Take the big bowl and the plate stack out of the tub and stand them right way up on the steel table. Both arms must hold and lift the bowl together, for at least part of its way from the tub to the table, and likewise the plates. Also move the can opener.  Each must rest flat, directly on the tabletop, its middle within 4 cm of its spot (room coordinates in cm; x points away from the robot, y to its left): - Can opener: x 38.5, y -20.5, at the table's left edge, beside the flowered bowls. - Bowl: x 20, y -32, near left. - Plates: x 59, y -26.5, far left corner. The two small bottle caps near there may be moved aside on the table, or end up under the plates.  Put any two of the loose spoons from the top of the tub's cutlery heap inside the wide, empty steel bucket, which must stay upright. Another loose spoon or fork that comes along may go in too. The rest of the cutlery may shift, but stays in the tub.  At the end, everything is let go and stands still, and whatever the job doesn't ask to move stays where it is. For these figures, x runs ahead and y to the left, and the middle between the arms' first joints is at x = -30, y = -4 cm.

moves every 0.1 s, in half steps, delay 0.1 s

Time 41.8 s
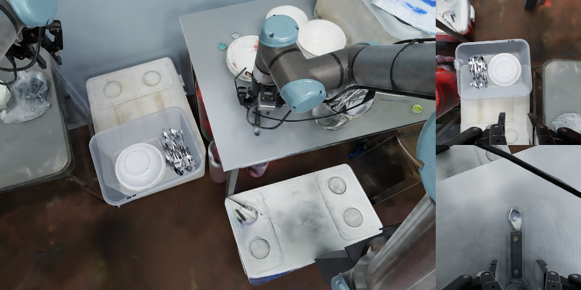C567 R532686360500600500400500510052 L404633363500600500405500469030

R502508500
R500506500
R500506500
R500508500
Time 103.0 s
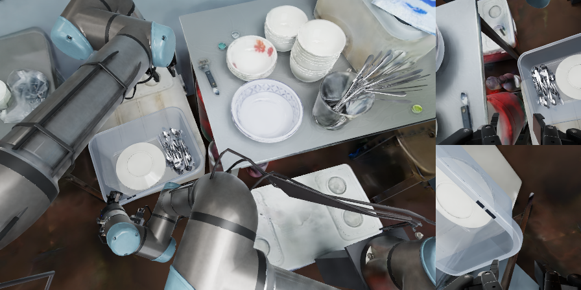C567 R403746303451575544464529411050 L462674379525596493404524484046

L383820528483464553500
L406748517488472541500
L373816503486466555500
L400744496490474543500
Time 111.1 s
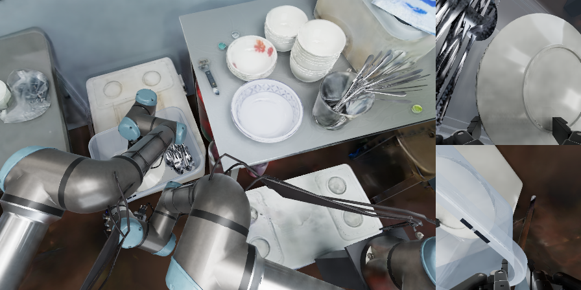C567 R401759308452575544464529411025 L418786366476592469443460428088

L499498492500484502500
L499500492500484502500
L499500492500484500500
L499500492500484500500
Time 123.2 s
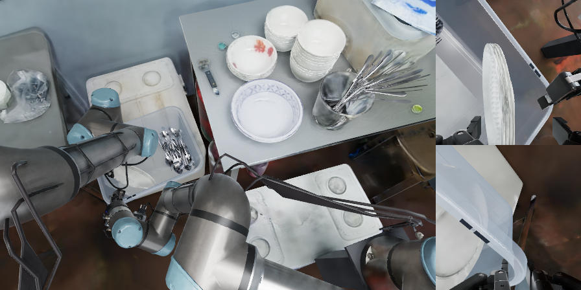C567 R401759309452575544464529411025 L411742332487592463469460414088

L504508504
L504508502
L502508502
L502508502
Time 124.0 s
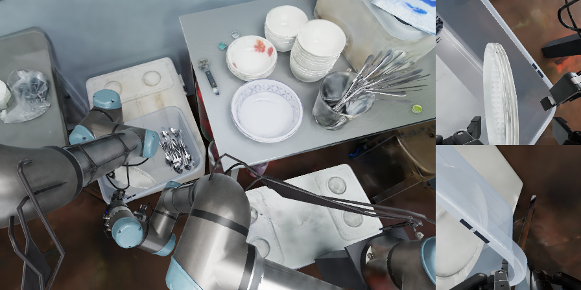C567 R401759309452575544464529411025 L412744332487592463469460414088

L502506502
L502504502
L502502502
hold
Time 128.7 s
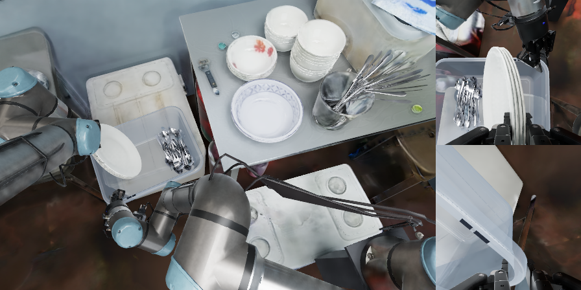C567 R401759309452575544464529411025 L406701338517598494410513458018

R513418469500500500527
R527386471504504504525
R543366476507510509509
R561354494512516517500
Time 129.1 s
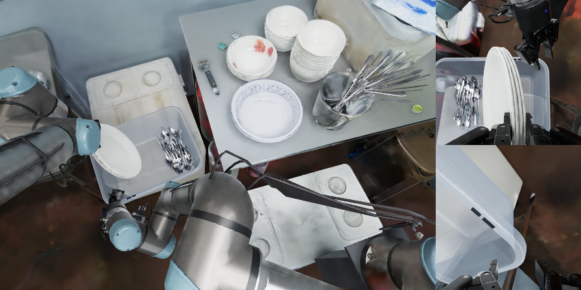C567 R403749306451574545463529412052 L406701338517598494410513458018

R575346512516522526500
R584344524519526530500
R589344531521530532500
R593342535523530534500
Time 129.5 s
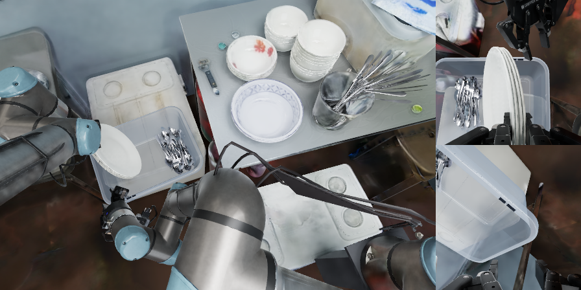C567 R412730307448566555452531418052 L406701338517598494410513458018

R595342538523532534500
R573380529518524526500
R557404532516520524500
R545424537514518520500
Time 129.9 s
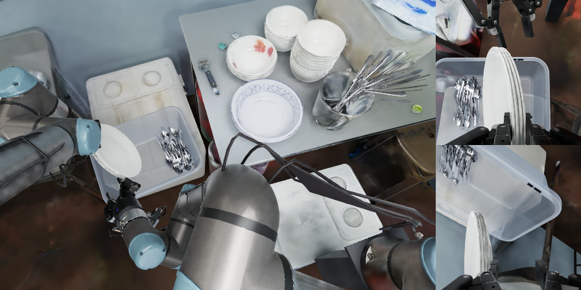C567 R421713312447553566439530427052 L406701338517598494410513458018

R524454537511512515500
R510476537507510509500
R499494532504506504500
R493506529
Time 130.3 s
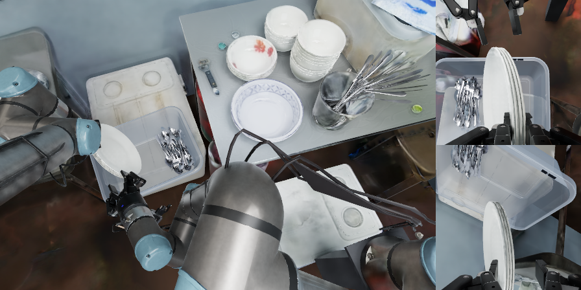C567 R424707316448547571434530431052 L406701338517598494410513458018

R491514525
R490518521
R492518517
R492518515
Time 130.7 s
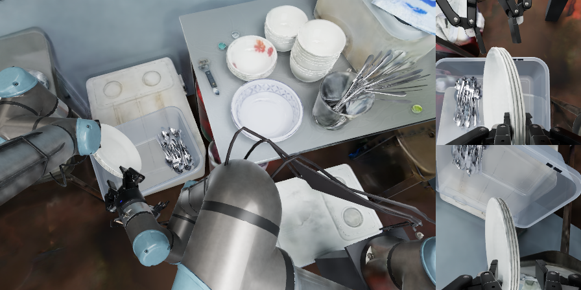C567 R422707318448547571433529432052 L406701338517598494410513458018

R493516513
R493516513
R495516514
R495516512
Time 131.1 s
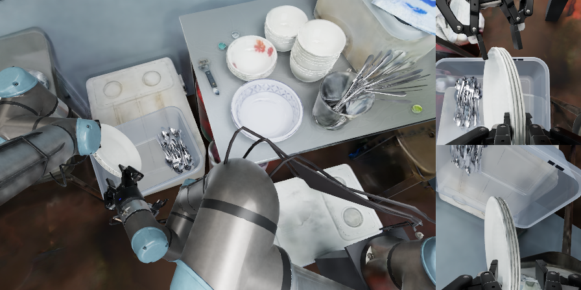C567 R421708320448547571433529432052 L406701338517598494410513458018

R497516512
R497514510
R497514510
R497512508
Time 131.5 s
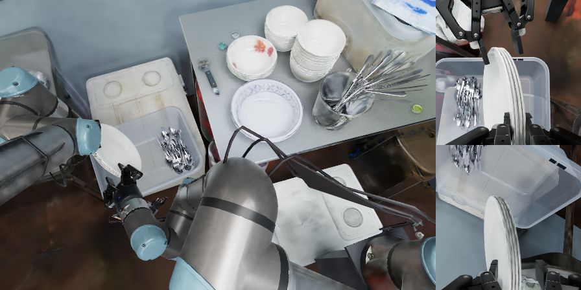C567 R420709321448547571433529432052 L406701338517598494410513458018

R497512508
R497512506
R499512506
R499512506
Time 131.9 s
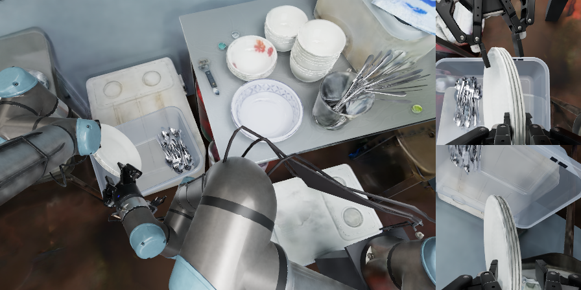C567 R420710322448547571433529432052 L406701338517598494410513458018

R499512506
R499512508
R499512508
R499512508
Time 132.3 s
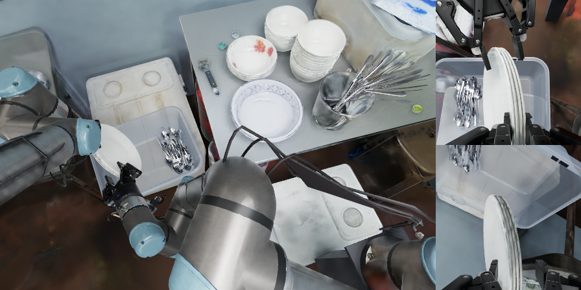C567 R419710323448547571433530432052 L406701338517598494410513458018

R499512506
R500512504
R500512504
R502510502
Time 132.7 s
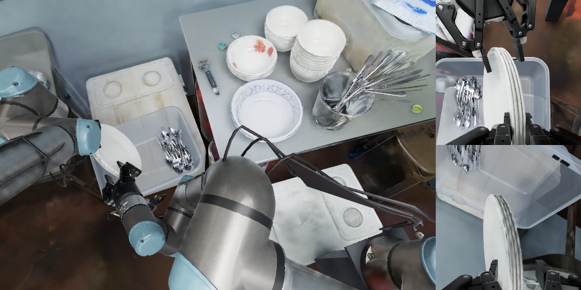C567 R419711323448547571433530432052 L406701338517598494410513458018

R502510502
R502508500
R502508500
R502508500
R502506500
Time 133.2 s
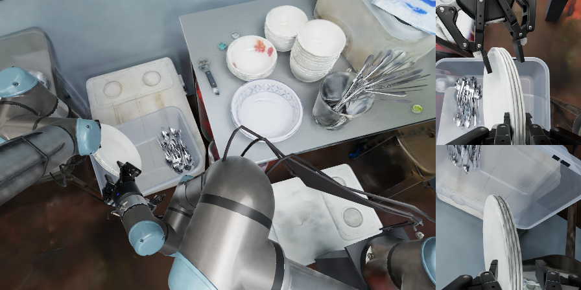C567 R419711324448547571433530432052 L406701338517598494410513458018

R502504500
hold
hold
hold
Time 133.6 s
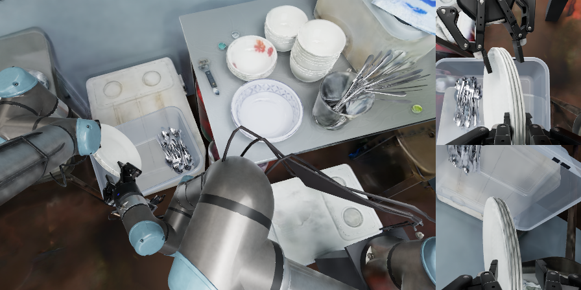C567 R419712324448547571433530432052 L406701338517598494410513458018

R500498500500500500460
R500498500500500500460
R500498500500500500460
hold
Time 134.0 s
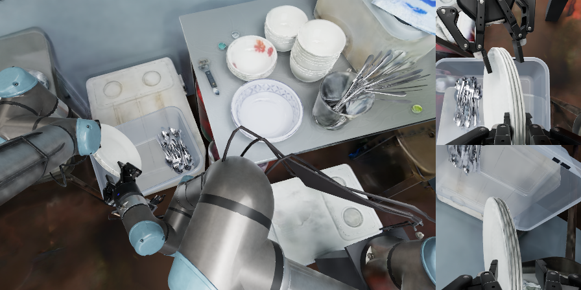C567 R419712324448547571433530432042 L406701338517598494410513458018

R500498500500500500460
R500498500500500500473
R498498500500500502482
R498498500500500502482
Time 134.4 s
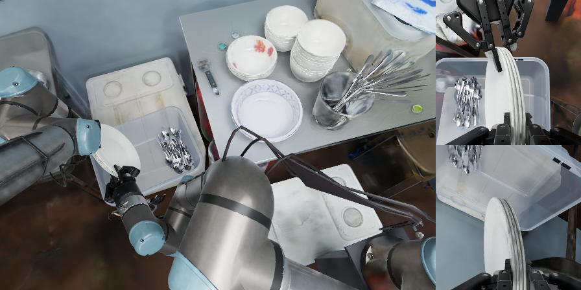C567 R419712324449547571433530432018 L406701338517598494410513458018

R498498500500500502482
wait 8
R512466519507494487490 L507470515507496487490
R524434539513490473490 L513440529513492473490
R539400556520486460490 L520412542520488462490
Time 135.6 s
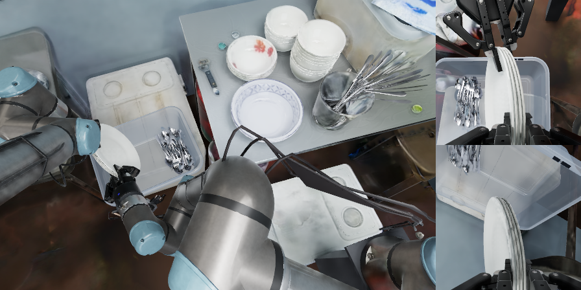C567 R419710325448547571434532432018 L406700339519598496411515458018

R545378569523484452490 L525392553523484454490
R551366577525484448490 L528382557525484448490
R552360580525482446490 L530378561525482446490
R554356582525482446490 L534378562526482444490
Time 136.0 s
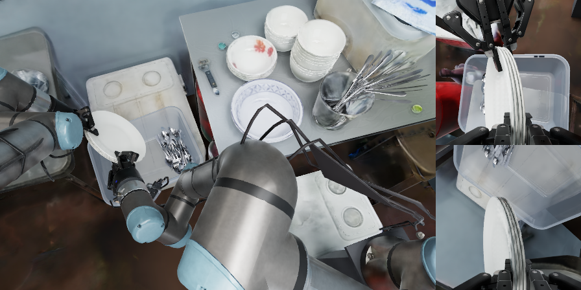C567 R425696333453550573447550432018 L409687345537592507419536455018

R556354584526482444490 L538378562526482444490
R558354584528482444490 L540378564526482444490
R560354584528482444490 L544378565526484444490
R546388565520486458490 L535408548520488458490
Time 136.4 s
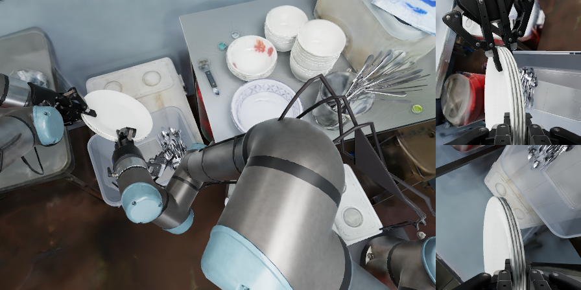C567 R431679343460552575466568435018 L413672353556580521433558454018

R532424543513490471490 L525438531513492471490
R520458524508494483490 L517466516508496483490
R511478513503498492490 L511484507503498490490
R505490507 L508494503
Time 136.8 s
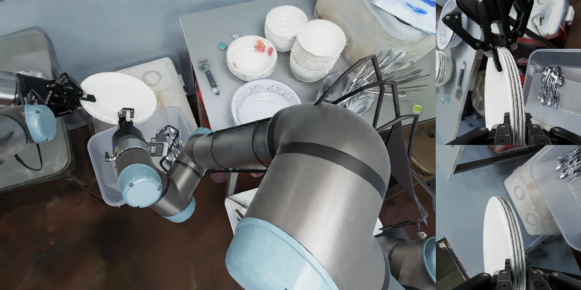C567 R435670348462552577477575438018 L415665357564572527442568456018

R504496504 L506498501
R504498502 L506500501
L504500498
L504502498
R502498500500500498522 L504502498
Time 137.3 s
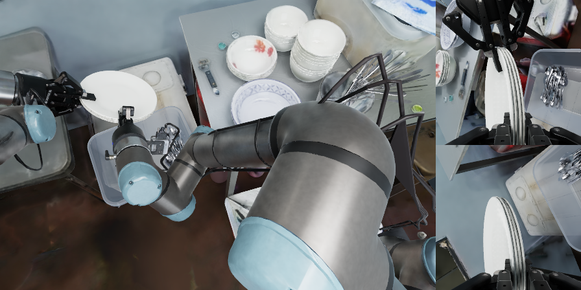C567 R435669348462552577477575438018 L415665357564571528443569456018

R502498498500500498522 L504502498
R520472462500500498522 L504502498
R540448424500500498522 L504502498
R554414401500500498520 L502502500
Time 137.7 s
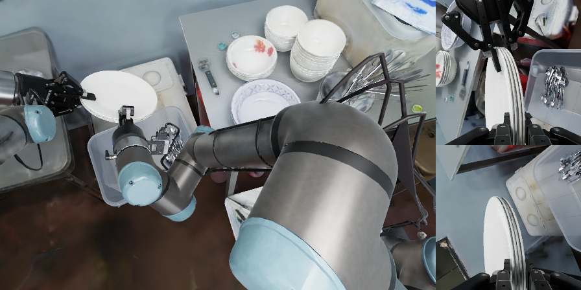C567 R436667346463552577477575438036 L416664357565571527443569456018

R565392388
R553410413
R538436441
R523464466
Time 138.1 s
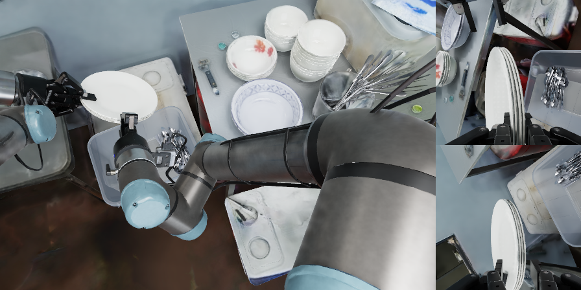C567 R443656335463552577477575438040 L416665357565571527443569456018

R514484483
R509494491
R505498494
R504500496
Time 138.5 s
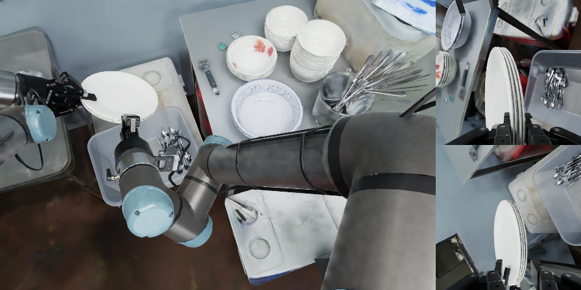C567 R444653333463552577477575438040 L416665357565571527443569456018

hold
hold
hold
hold
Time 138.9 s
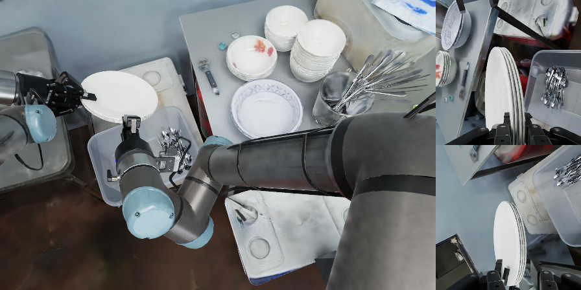C567 R445654332463552577478575438040 L416665357565571527443569456018

hold
R499502506
R503502514496500500500
R507504527492502497500
R514506544484502496500
R524504561479504494500
R535504574471506493500
R550506585465508492500
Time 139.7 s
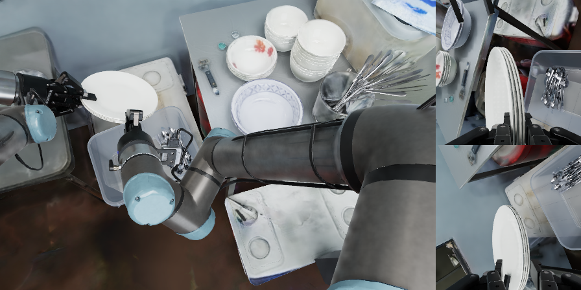C567 R447655338465558573479571433040 L416665357565571527443569456018

R565506593456510494500
R583504597450514493500
R599502596444516496500
R616496590438520498500
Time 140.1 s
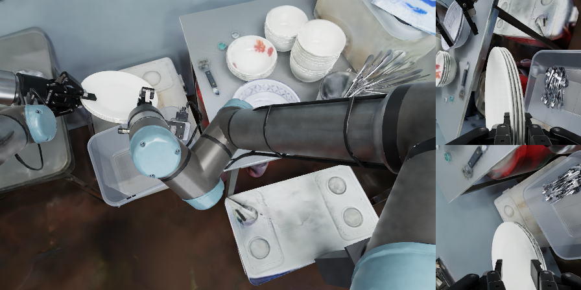C567 R455656349470572563478558422040 L416665357565571527443569456018

R631490579432524501500
R644480565427528505500
R656470548423532508500
R662458530420536512500
